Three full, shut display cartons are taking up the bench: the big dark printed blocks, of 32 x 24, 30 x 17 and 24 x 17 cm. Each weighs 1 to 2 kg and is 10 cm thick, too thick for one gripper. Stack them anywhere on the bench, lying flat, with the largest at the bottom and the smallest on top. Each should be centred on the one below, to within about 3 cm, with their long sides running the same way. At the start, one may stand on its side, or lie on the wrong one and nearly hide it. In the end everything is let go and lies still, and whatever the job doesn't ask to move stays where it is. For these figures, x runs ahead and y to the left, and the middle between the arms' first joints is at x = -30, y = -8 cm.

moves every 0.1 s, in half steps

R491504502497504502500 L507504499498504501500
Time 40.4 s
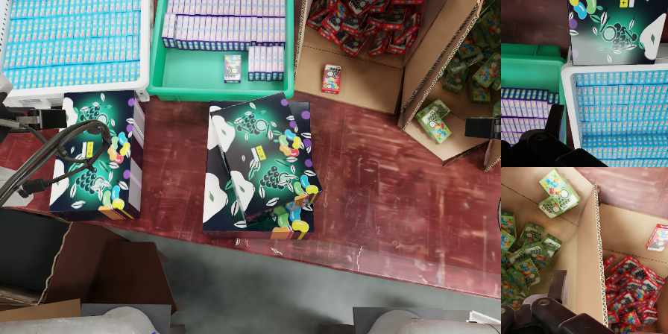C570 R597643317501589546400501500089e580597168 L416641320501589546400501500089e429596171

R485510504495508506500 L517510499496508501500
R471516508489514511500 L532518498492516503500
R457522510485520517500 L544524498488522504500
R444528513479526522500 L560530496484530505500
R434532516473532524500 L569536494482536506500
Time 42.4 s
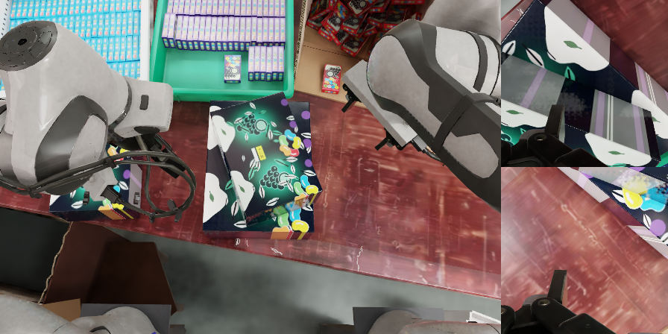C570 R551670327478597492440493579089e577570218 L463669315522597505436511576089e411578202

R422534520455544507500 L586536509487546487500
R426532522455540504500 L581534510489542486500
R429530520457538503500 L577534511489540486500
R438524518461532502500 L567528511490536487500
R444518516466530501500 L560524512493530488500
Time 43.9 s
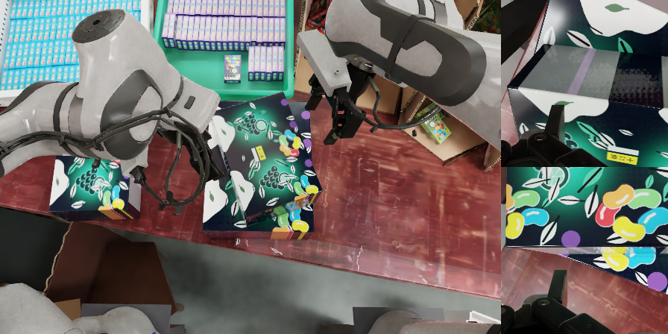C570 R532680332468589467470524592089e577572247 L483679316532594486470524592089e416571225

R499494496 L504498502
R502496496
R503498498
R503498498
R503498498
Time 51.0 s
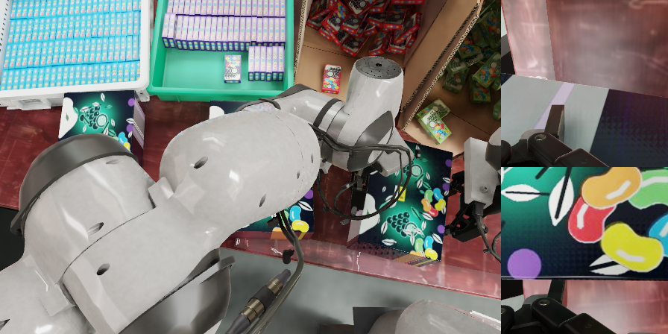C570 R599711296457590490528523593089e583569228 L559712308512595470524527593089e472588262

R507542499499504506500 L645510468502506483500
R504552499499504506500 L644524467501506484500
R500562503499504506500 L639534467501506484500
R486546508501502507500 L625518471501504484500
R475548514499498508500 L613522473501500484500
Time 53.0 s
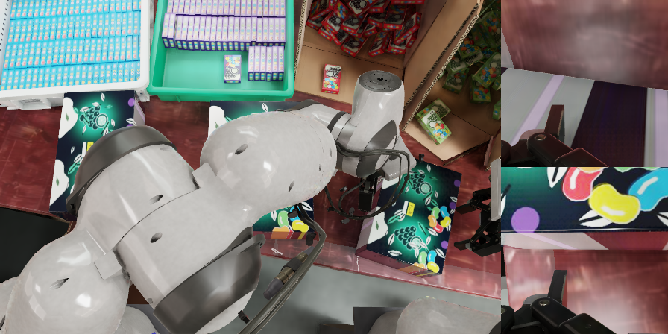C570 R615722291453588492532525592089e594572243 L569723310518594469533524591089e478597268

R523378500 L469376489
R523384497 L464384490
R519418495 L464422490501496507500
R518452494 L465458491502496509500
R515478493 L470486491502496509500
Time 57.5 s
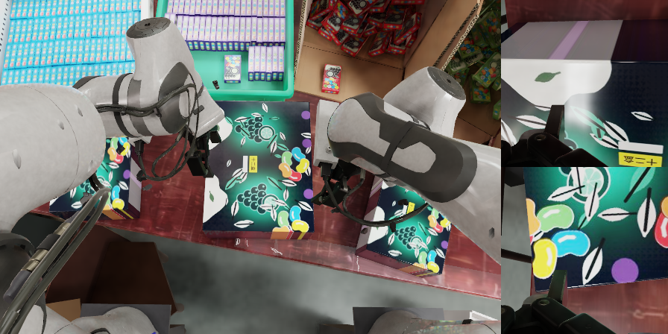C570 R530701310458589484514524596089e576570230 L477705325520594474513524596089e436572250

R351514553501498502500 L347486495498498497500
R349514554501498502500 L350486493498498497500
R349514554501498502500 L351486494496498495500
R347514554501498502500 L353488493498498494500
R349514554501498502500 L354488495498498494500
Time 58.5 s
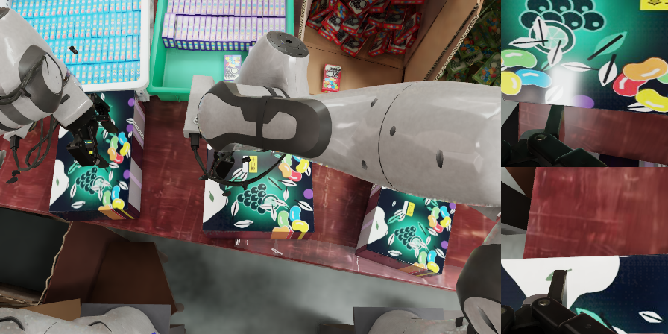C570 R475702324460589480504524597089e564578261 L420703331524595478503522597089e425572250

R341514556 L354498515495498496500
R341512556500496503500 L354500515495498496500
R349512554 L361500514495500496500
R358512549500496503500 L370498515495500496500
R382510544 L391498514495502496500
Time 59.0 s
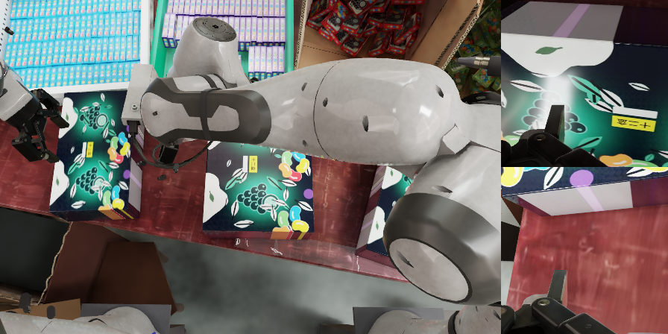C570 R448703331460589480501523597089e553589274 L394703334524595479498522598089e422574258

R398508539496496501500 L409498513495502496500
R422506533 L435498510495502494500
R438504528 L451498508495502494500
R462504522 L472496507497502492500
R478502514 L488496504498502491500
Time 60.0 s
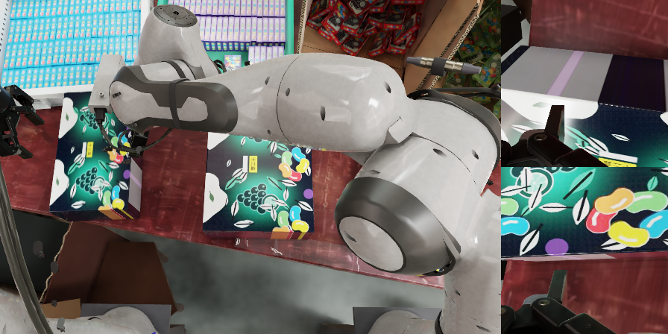C570 R435703336460589477499524597089e545599280 L381704336525594477498524597089e420577266

L503496498
hold
hold
hold
hold
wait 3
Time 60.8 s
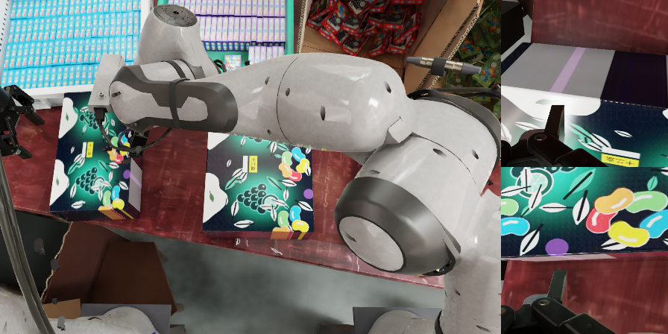C570 R435703336460589477499525597089e545599281 L382703335526593476499525597089e420578266

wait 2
R500522500 L500522500
R499544498 L500544500
R498572501 L502572499501498502500
R495592504503498500500 L500594500
R492582509505498504500 L500588500
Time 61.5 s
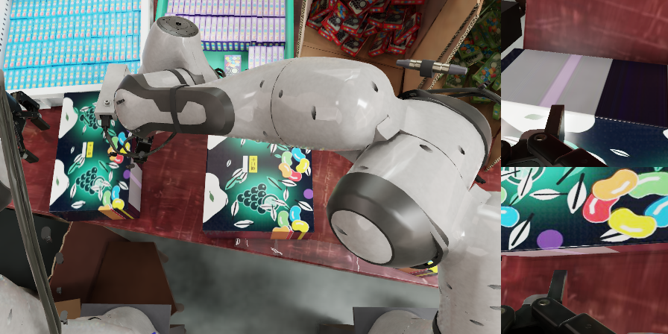C570 R436713335462589475500527596089e543603283 L382711335527593476498526597089e420580271

R490586510506496505500 L502594499
R487586513506496505500 L503596500503498500500
R488568514506496505500 L503578500
R487562515506496505500 L499574498
R484558515506496505500 L499568498
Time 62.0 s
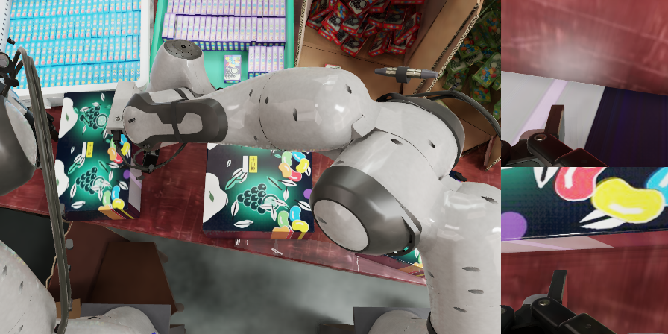C570 R436727335462589475499527596089e540610286 L383725335527593475498527596089e421585280

R475538514508496507500 L508548501
R465524514508498507500 L518530501
R460510514506498505500 L525516503
R459502512506498505500 L528506503506500501500
R460500511505498504500 L531504501507498502500
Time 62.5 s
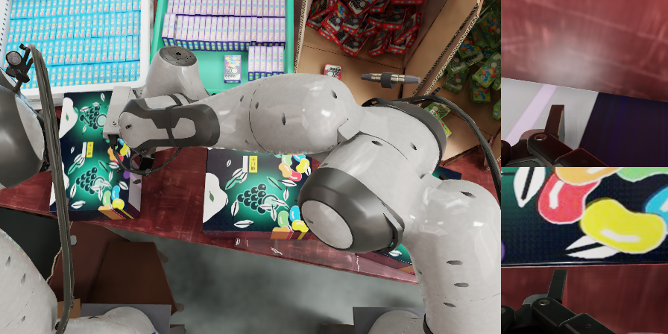C570 R432731335461589475498526596089e538614287 L385730335527593475499527596089e421588282

R463502508 L533502500505498504500
R453502508 L546500497
R439502507 L563498496
R428502505504504505500 L576498497
R417502504503504508500 L587496498
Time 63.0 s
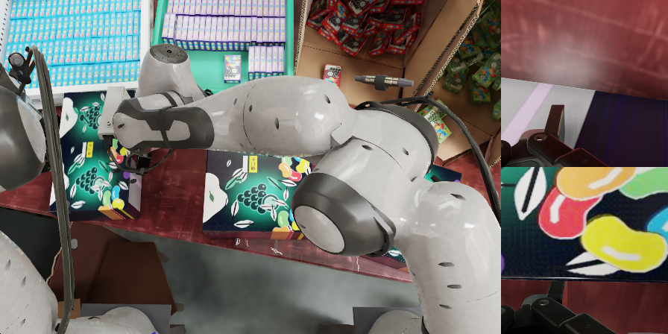C570 R431731335465590474496526597089e536615286 L386731336525594476498525597089e422587282

R419478500505506509500 L586480494
R422452497504506512500 L587462488
R426424489503506513500 L588438480
R430396481504506515500 L590414473499500493500
R444364473504506515500 L602386461500500490500
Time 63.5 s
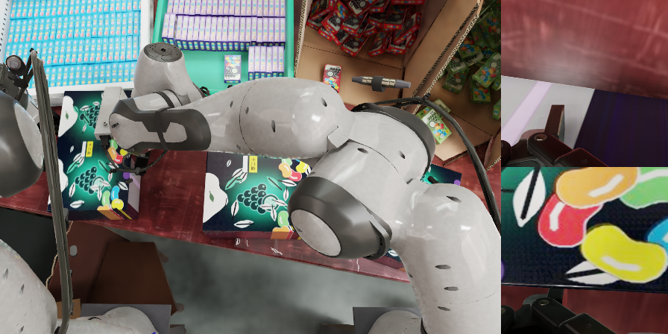C570 R431729335467591474496526596089e535615285 L386728336521595477497524597089e422585279

R445368475504506515500 L603398463499498488500
R460348468504508515500 L616386453497500487500
R457370470504508515500 L614412454497500487500
R475368468502508516500 L634410451496500488500
R469388473502508516500 L627430454496500488500
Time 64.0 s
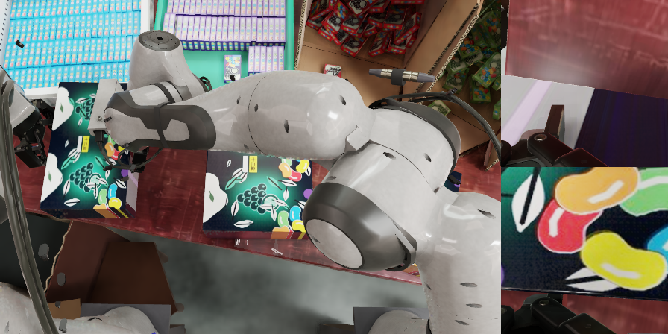C570 R434718333468592475497525597089e538606282 L389716334521595479497522597089e422578267

R485380471502508519500 L641422453495500486500
R470392475500508520500 L628436456495500486500
R483386475502508522500 L641430456493500488500
R471398479502508522500 L628442459494500489500
R485392481503506523500 L640436459494500489500
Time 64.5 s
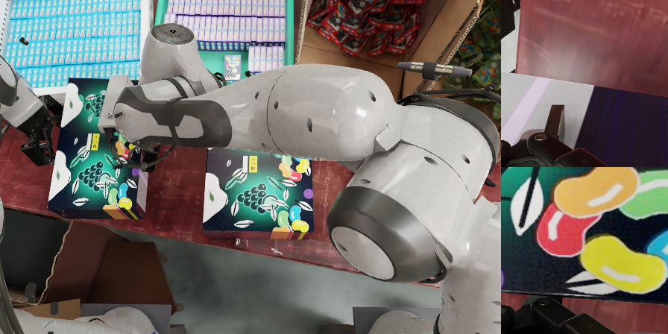C570 R442712331469592475499526597089e543598278 L397709333522595479497522597089e423575260

R472402484504506522500 L626446460495500491500
R463406485504506522500 L619450461495500491500
R476402486504506522500 L629446460495500491500
R492396483504506522500 L643438459494500492500
R485400487504506522500 L635444461494500492500
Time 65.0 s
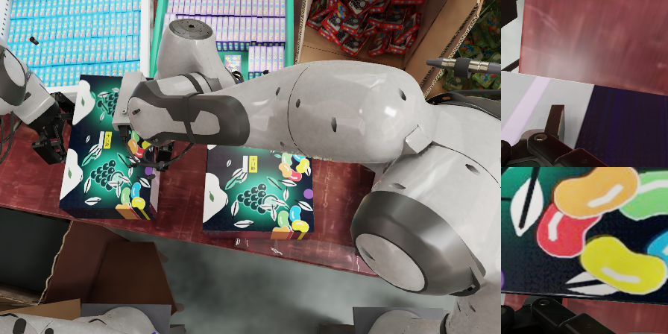C570 R450708330469592475499526597089e548592275 L406705332523595479498522597089e423573254

R475402487504506522500 L626448463494500492500
R482400486504506522500 L632446461497500492500
R493396485504506522500 L642440458495500494500
R482402486504506522500 L632446458495500494500
R473406488504506522500 L622450461495500494500
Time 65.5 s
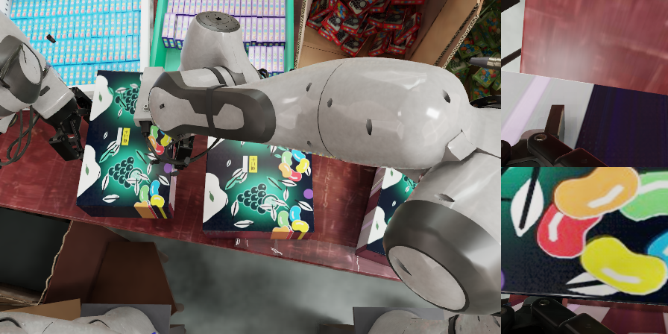C570 R460704329469592475500527596089e554587271 L415700332523595478499523597089e424572249

R479404489506506521500 L628448459495502494500
R492404486506506521500 L640446459495502494500
R481408489506506521500 L629452460496500495500
R473412491507506522500 L620454459496500495500
R480412490507506522500 L628454459498500494500
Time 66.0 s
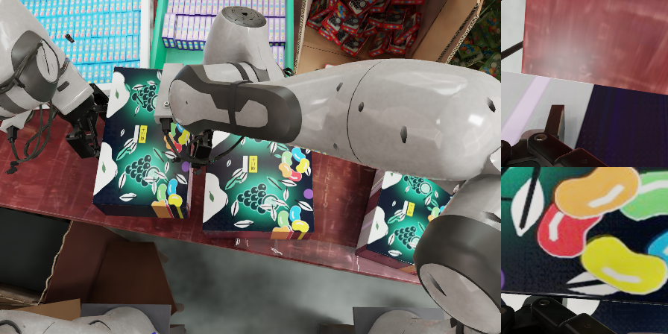C570 R470700328468591475501527596089e559582266 L426696332523595478500523597089e425571245

R494412489507506522500 L640452459497500492500
R484416492506504521500 L629456460497500492500
R477418493508504519500 L620460462497498492500
R485420494508504519500 L630460462497498492500
R501424494508504519500 L645460461497498492500
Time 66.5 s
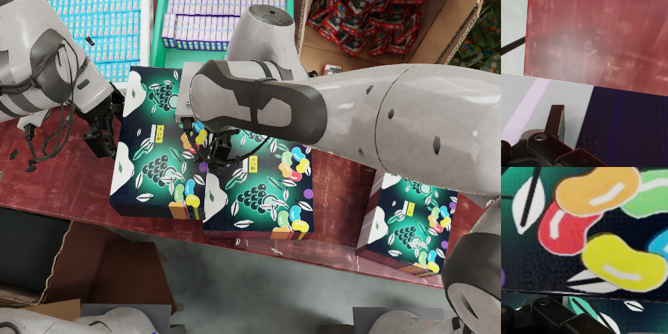C570 R480697327467591475502527596089e563578261 L435694331522595477501524597089e426570243

R489426496508504519500 L636462463498498491500
R480428498508504519500 L624464464498498491500
R488428497509504518500 L630464465498498491500
R500430497509504518500 L644466464498498491500
R489432499509504518500 L633466465498496491500
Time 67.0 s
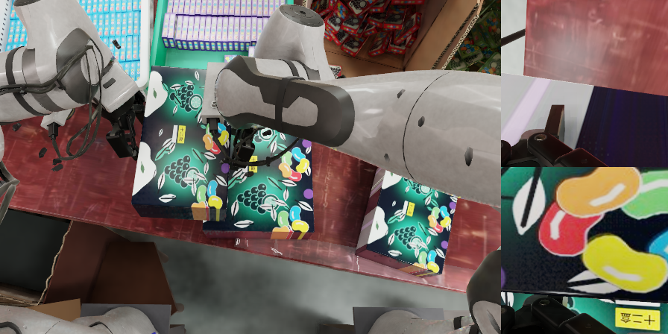C570 R489696326467591474502528596089e567576257 L445693330522595476502524597089e427570243

R480432500509504518500 L624468467501496492500
R487434503510504520500 L629468468501498492500
R501434502510504520500 L642468471501498492500
R498436504509504518500 L640468472501498492500
R511436504509504518500 L650468472501498492500
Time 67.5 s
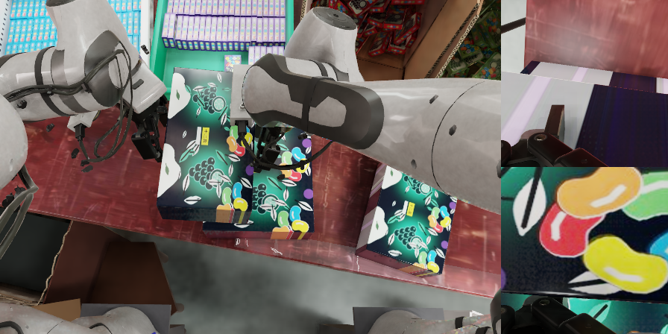C570 R502696325467591474502528596088e571573252 L458692329522594475502525597089e429570243

R514436505509506518500 L657470474502498493500
R502436506509506518500 L643470475502498493500
R506444508509506518500 L650478477502500493500
R509450508511506517500 L655484478501500492500
R497452510511506517500 L644486479499500493500
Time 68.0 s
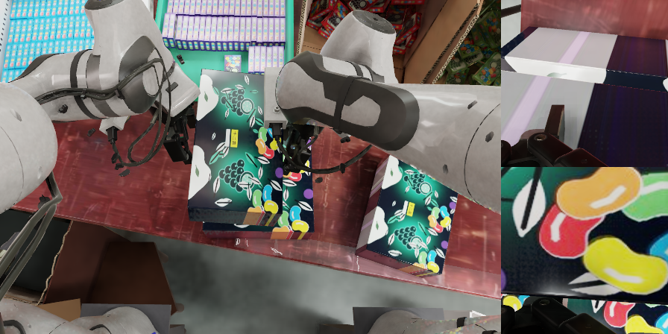C570 R516697323466591474503528596088e574572247 L472693328522594476503524597089e431570244

R493470511511506517500 L641506479499500493500
R487488513511506517500 L638524482499498493500
R468504515511504517500 L622540484499498493500
R454518518511504517500 L606552486502498493500
R439522522512504516500 L590552488502496493500
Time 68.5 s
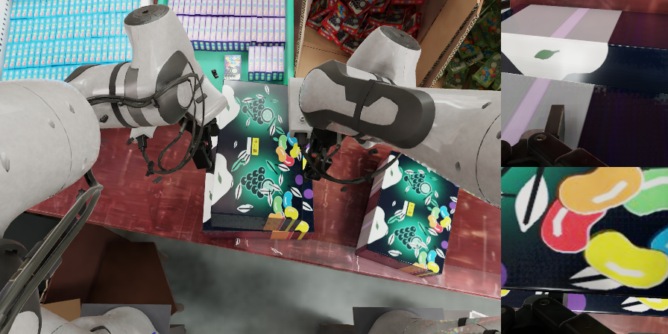C570 R526704322465590475504528596089e575572248 L481702327521594474504526597089e436572250

R427524524512502516500 L581546490502496493500
R439512520508502514500 L565522492503496490500
R454502516507502512500 L552504492505498491500
R478500514509502511500 L525502493505498491500
R501500512509502511500 L502500493505498494500
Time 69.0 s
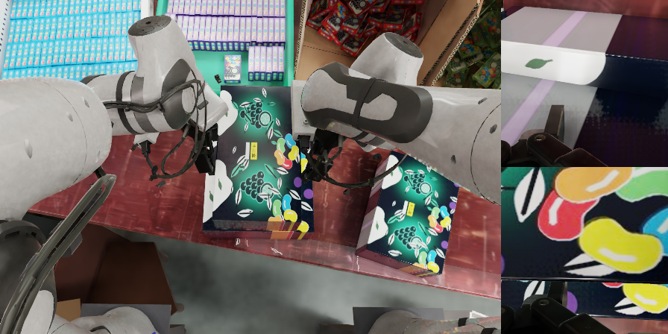C570 R526706323462589476504527596089e575572250 L481706326523594473503527596089e437573253

R521500511507502509500 L482500494505498494500
R541498511508500507500 L462500494506498495500
R539488508506500505500 L465488494505498496500
R530476502506498505500 L468474495506498498500
R518450496505498504500 L478448492
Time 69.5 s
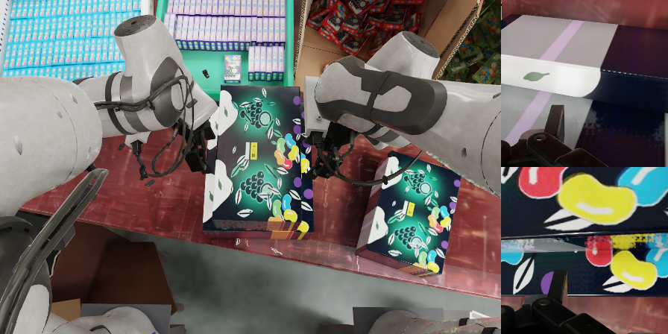C570 R530706325460589478505527596089e576572249 L478705327525593474503526596089e436572252

R511424491505496504500 L485426487
R512396493507496502500 L482400486
R516376495506498501500 L477382487
R518376494 L473380491
R518384494 L473388491502498506500
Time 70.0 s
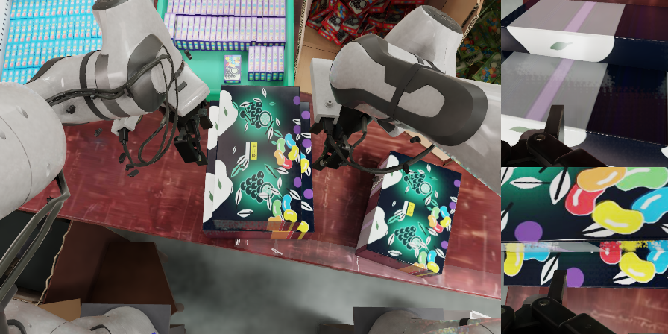C570 R531691325459588478503526597089e578570240 L478691327528593474505525597089e432570243

R515420493 L475424491503496508500
R511454494 L478458492502496509500
R509480495 L481486492502496509500
R508494497 L482498494499496508500
R508498497 L482500496501496507500
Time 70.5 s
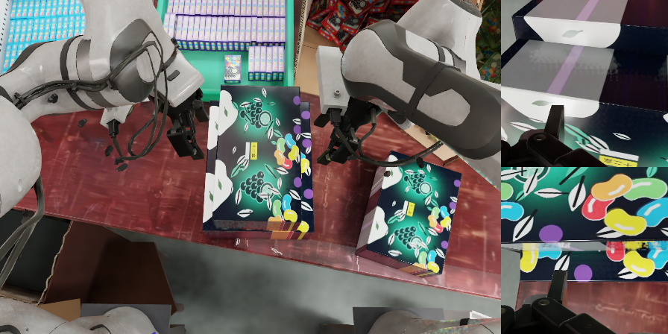C570 R532682324459589479503525597089e579570233 L477681326528593475505525597089e429570238

R506496498 L482500496502496509500
R503496498 L485500497501498507500
R500496497 L491498495
R500496497 L496498495
L501498494
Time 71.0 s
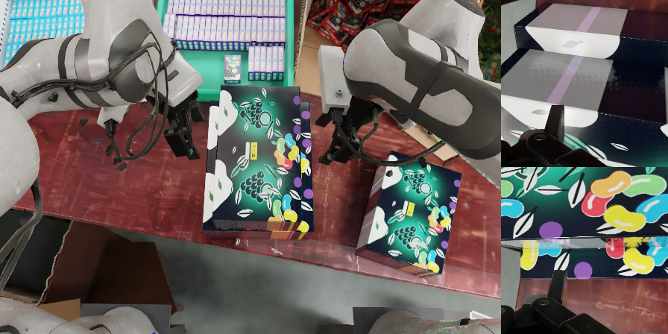C570 R533681324459589479503524597089e579570232 L475681326525594475503525597089e429570237

L501498494
L501500494
hold
hold
hold
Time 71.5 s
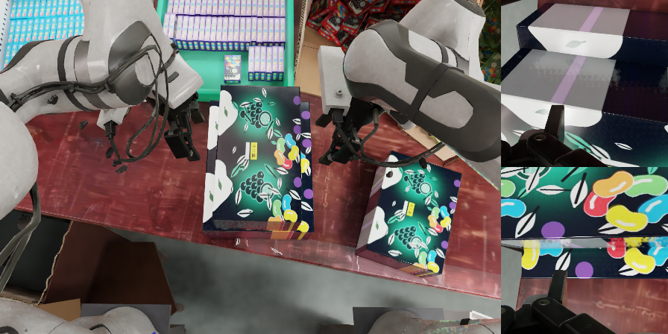C570 R533681324459589479503524597089e579570231 L475681325525594475503525597089e429570236

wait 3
R510504497 L516492501
R522508493500502500500 L529484498500502500500
R543512484500506500500 L553472494501506502500
R560516476501506502500 L574460491500506500500
R581520467503508500500 L603450486500510500500
R593522460504508502500 L625446484500510500500
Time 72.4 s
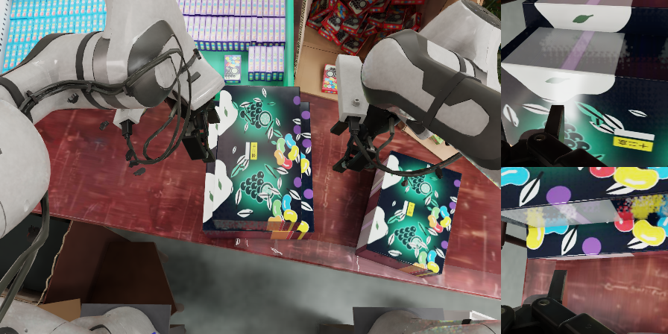C570 R540684321459589479507526596089e580569229 L482678323523594476506524597089e430569235

R604524455504510502500 L645450481500512500500
R608526454506510501500 L656456480499512498500
R610528452506512501500 L662468480496512498500
R610528452507512502500 L666478482493512498500
R610528455507512502500 L670492484493512498500
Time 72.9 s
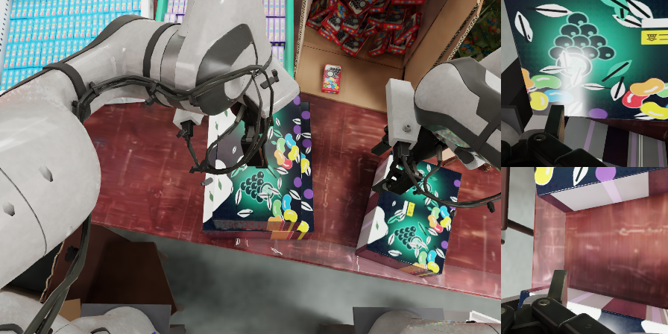C570 R563690311457589482516527595089e582570220 L510669317518596477515520597089e435570237

R611528457507512502500 L674500486490512497500
R611530457507512502500 L676514485490512497500
R610530460506510501500 L677526486490512497500
R610530460507510499500 L672548490493512498500
R612530461507512499500 L668566494493512498500
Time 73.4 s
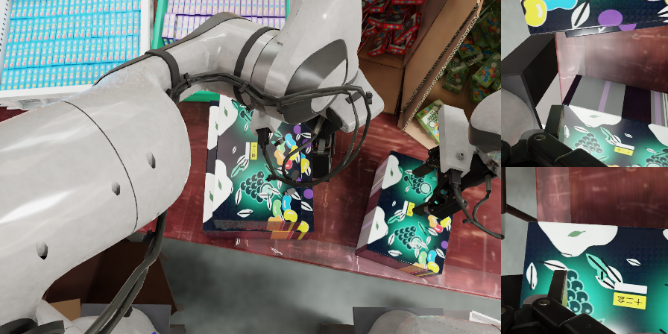C570 R583695302456589486524527593089e582571215 L537671311516595473524523594089e445573248

R613530463507512499500 L654592499496512498500
R613532463507512499500 L641612502497512500500
R610530465507510499500 L619626506497510500500
R605532469506510501500 L603632509497510500500
R593532476504508499500 L583620512497508500500
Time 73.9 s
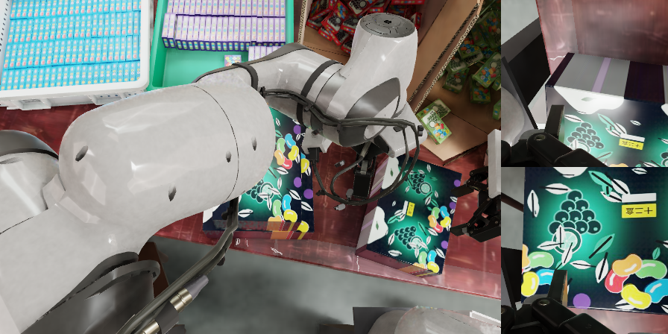C570 R602699293454588492532525591089e583571214 L557689307513595470531524592089e459580260

R584532480503506500500 L570606512499508498500
R570528489 L555582513499506498500
R560524496502502499500 L547566512500506497500
R546518504 L537542512502506499500
R535512509 L530528512
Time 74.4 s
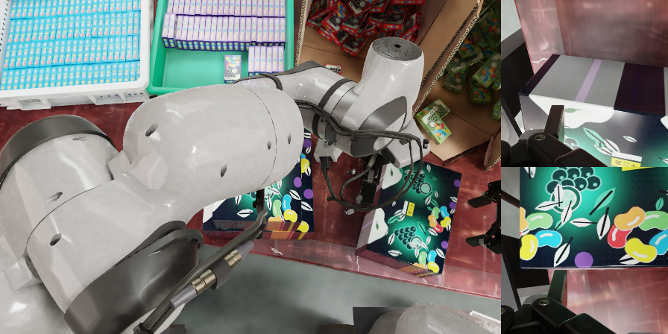C570 R610702289453588494535525590089e584570217 L562701308511594469533526591089e466587267

R529510511 L524518512
R524508512 L522514508
R524508512 L519516508
R524508512 L518516506
R520508510 L516516508
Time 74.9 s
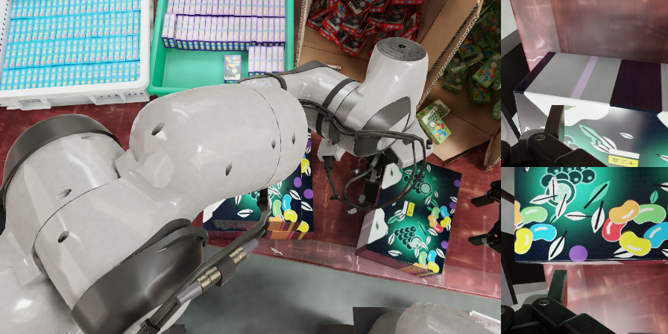C570 R612702290454588494535524590089e585570218 L564702308512595469534525591089e467588267

R513508507 L513514507
R506506505 L508510507
R501502504 L502504506
R497500502 L498498504
R496498501 L496496501
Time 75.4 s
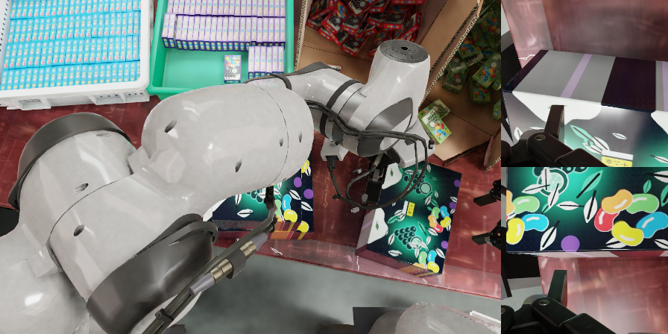C570 R614704290454589493534525591089e586570221 L566704309512595470535525590089e468590269

R496496501 L496496498
R497496500 L495496496
R497496500 L495496496
R497496500 L495496496
R497496500 L495496496
R497496500 L495496496
R497496500 L495496496
R497496500 L495496496
R497498500 L495498496
R496500498 L495500496
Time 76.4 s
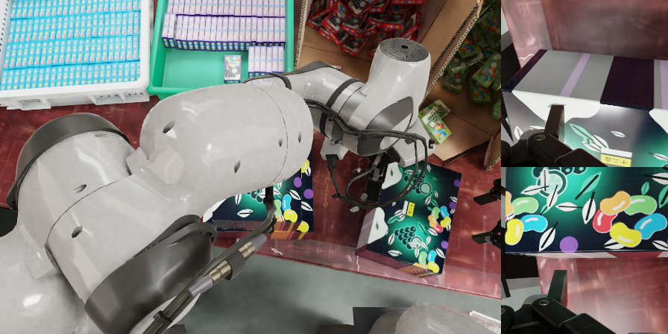C570 R614703291454589494534524591089e586570221 L566703309512595470535524590089e468589268

R496500498 L495500496
R495502496 L498500497
R496502498
R496500498
hold
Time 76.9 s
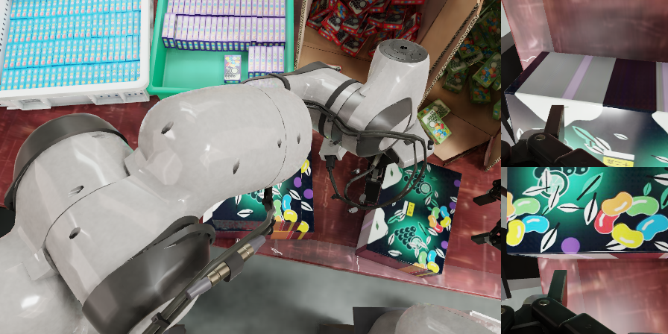C570 R614703290454589494534524591089e586570220 L565703309512595470535524590089e468589268

hold
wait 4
R500520500 L502520499499498498500
R498542501 L502542499
R498570501 L504570499499498496500
R501594504 L508592501498498494500
